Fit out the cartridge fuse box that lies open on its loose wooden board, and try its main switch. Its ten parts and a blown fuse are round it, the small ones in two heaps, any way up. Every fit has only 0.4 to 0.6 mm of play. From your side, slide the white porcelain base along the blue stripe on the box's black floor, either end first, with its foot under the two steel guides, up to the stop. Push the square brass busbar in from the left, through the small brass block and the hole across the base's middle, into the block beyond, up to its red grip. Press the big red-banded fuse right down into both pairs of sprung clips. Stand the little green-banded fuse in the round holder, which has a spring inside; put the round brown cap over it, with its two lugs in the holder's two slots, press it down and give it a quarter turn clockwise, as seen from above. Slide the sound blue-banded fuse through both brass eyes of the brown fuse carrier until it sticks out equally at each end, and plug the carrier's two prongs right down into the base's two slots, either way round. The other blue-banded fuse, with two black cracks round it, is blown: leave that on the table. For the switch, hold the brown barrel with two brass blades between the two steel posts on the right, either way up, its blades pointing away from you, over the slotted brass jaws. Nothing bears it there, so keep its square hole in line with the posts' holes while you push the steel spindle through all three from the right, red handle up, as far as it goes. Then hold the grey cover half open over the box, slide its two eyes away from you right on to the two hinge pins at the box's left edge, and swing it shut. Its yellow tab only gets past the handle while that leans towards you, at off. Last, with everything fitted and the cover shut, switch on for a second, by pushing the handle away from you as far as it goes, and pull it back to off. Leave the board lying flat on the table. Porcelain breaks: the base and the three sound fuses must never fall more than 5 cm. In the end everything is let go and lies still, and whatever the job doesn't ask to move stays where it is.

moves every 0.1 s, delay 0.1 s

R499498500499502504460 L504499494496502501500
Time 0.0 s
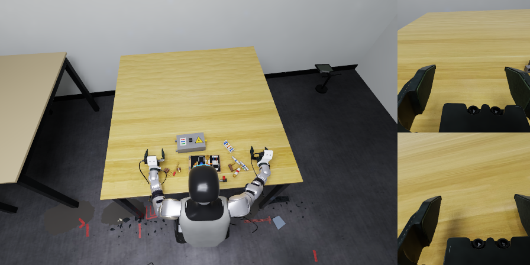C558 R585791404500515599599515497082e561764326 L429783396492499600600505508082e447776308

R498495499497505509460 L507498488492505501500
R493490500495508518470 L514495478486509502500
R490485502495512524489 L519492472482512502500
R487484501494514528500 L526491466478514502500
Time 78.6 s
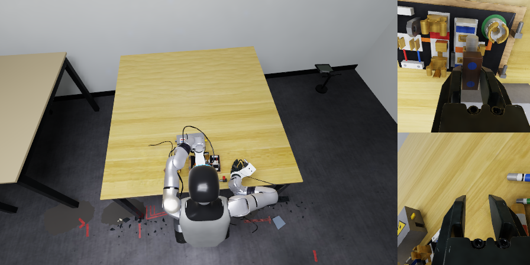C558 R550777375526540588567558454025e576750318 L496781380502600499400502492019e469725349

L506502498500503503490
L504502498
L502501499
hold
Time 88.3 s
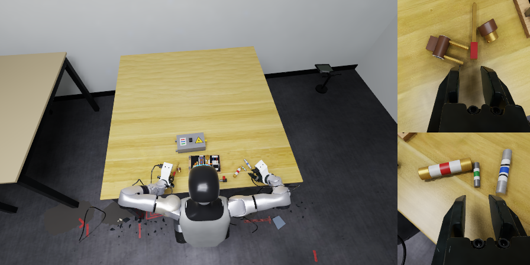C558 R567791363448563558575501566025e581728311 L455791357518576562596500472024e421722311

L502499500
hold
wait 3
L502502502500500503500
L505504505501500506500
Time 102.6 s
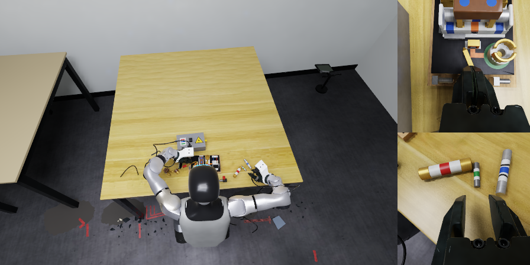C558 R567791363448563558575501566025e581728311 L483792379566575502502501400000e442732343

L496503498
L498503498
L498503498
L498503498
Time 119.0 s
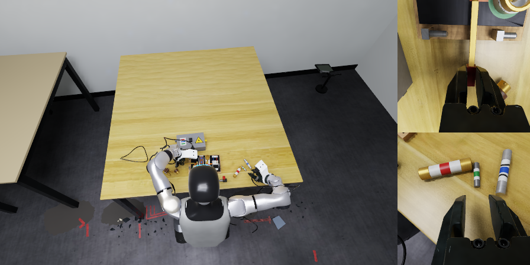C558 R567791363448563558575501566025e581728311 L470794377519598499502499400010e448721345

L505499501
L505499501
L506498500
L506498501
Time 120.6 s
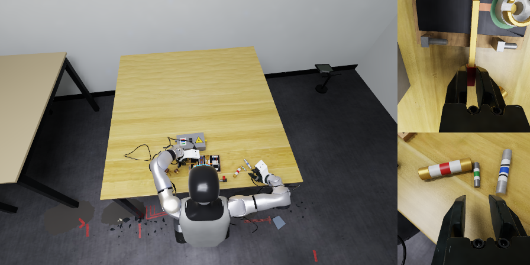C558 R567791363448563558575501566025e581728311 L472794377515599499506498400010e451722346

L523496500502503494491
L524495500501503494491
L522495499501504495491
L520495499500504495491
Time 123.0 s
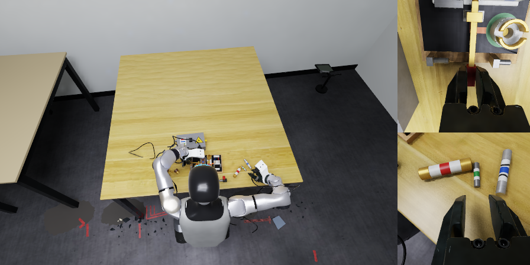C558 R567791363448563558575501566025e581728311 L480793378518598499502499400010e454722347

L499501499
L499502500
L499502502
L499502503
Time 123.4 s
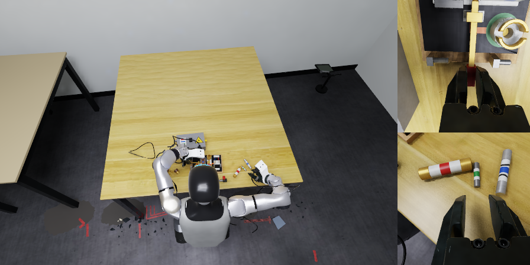C558 R567791363448563558575501566025e581728311 L480793378518598500502499400010e455721347

L502502502
L503502501
L504501500
L505501500
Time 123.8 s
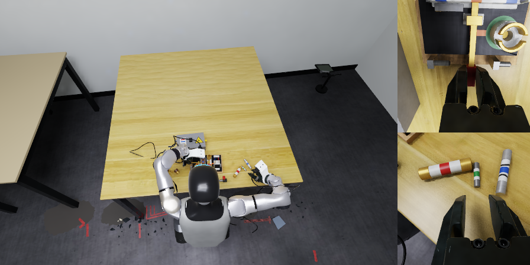C558 R567791363448563558575501566025e581728311 L480793379518598499502499400010e455722347

L504501500
L504502501
L504502501
L504501501
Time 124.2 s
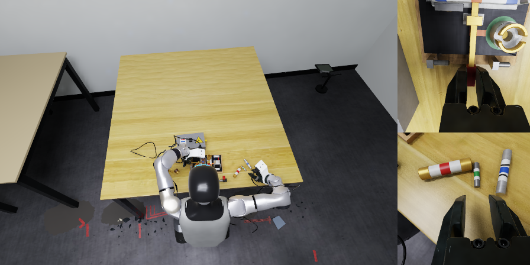C558 R567791363448563558575501566025e581728311 L480793378517599499503498400010e456722347

L504501501
L504501501
L504501501
L503501500
L503501500
L503501500
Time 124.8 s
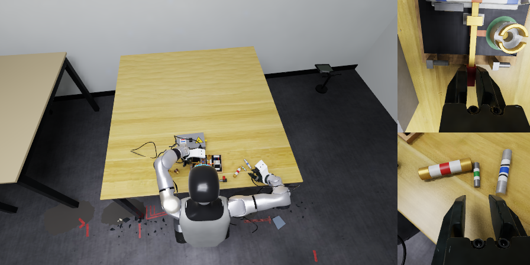C558 R567791363448563558575501566025e581728311 L480793378517599499503499400010e456722347

L503500500
L503500500
L497500500
L496500500
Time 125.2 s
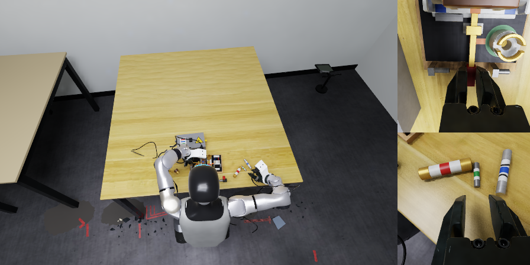C558 R567791363448563558575501566025e581728311 L482793379518598500501500400010e456722348

L496500500
L497500500500499501514
L497500500500499501507
L498500502
L498500503
L499500503
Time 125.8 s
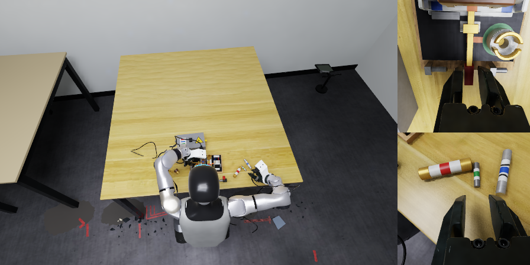C558 R567791363448563558575501566025e581728311 L482793378518598499501498400017e456722348

L499500502
L499500502
L498500501500501494500
L495499501500501487500
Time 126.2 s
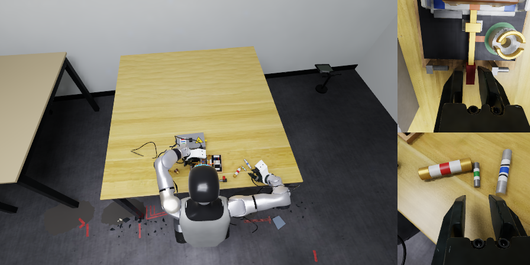C558 R567791363448563558575501566025e581728311 L482793378519598500502499400017e455722347

L494499500500501483500
L494498499500502482500
L496498498500503482500
L496497500501503481500
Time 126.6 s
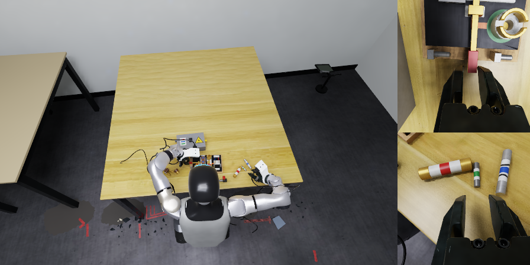C558 R567791363448563558575501566025e581728311 L478793379536593500504499400017e447724345

L496496500501502481500
L496495501501502481500
L499495501501502487500
L502495502501501493500
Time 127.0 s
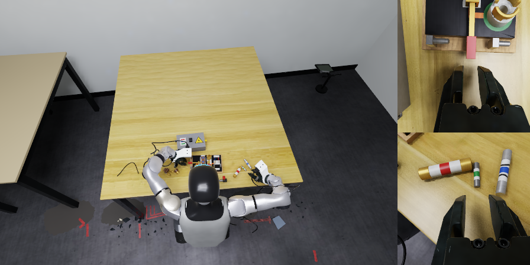C558 R567791363448563558575501566025e581728311 L475794378554584500502498400017e441729342

L503496501501501497500
L502498499
L502498500500500498484
L502499499500500499484
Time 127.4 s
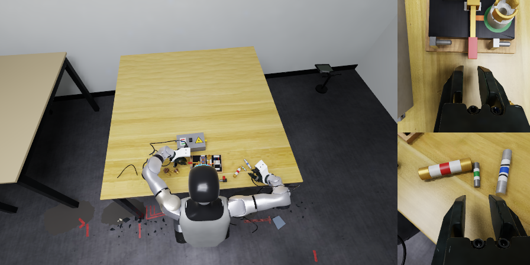C558 R567791363448563558575501566025e581728311 L475793379557582501502500400011e441730342

L502499499499500499495
hold
hold
hold
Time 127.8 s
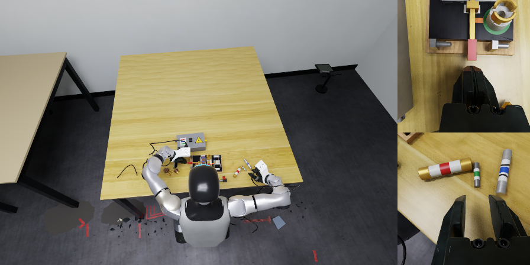C558 R567791363448563558575501566025e581728311 L475792379558582500501499400000e441730342

L503501500
L507501500
L509501500
L511500500
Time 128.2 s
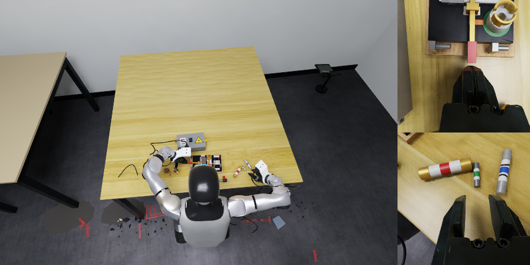C558 R567791363448563558575501566025e581728311 L476793378558582500502499400000e441730342

L512499500
L512499500
L511499500
L511499500
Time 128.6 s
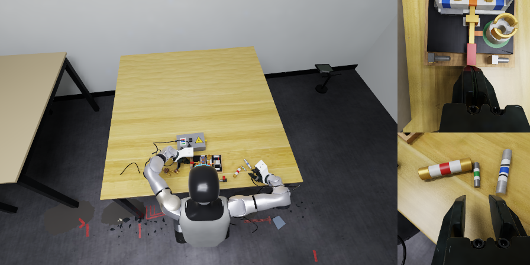C558 R567791363448563558575501566025e581728311 L480793378558582500502498400000e443730343

L509498500
L508498500
L508498500501501499500
L508498500
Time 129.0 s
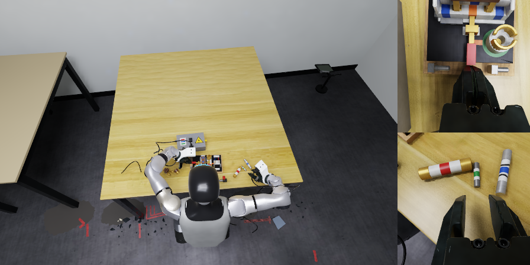C558 R567791363448563558575501566025e581728311 L482793378558582500502498400000e444730344

L508498500
L508498499
L508498500
L508498500
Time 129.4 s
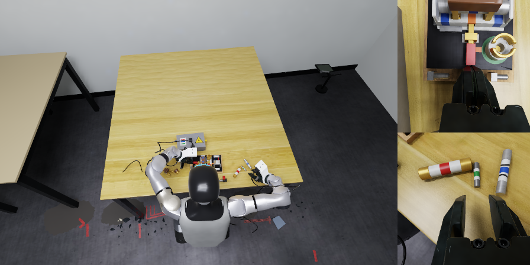C558 R567791363448563558575501566025e581728311 L485793378558581500501499400000e444730344

L506498500
L504498500
L501498500
L498499501
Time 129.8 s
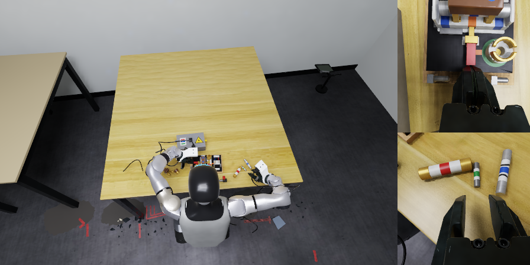C558 R567791363448563558575501566025e581728311 L485793378557582500502499400000e445730344

L497499500
L497499501
L498500500
hold
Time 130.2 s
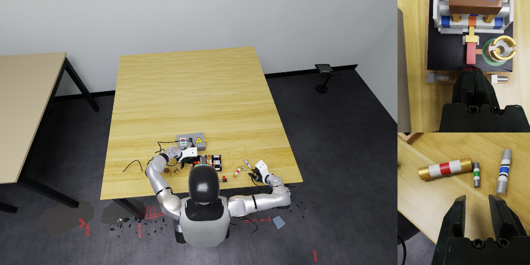C558 R567791363448563558575501566025e581728311 L485793379559581500501499400000e444730344

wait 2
L497494500
L495488500
L492482500
L490481499
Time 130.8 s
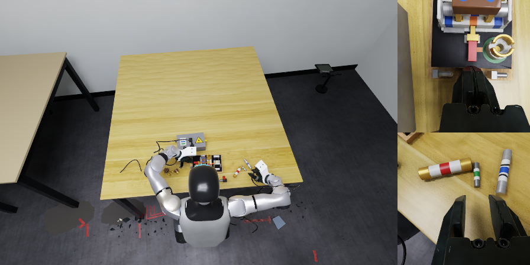C558 R567791363448563558575501566025e581728311 L484790379559581501501500400000e443728343

L489488497499504503539
L489496495500508505539
L483501492501516510528
L478501492503522512509
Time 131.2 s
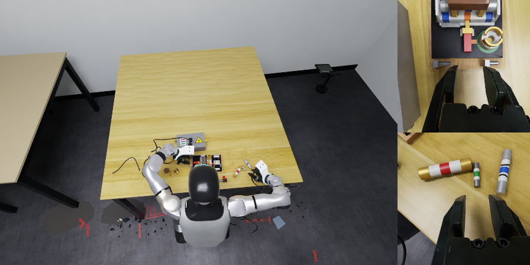C558 R567791363448563558575501566025e581728311 L480786378556583497495499400034e442725342

L472501492503527515500
L470502491503529516500
L469501491504530517500
L468501490504530517500
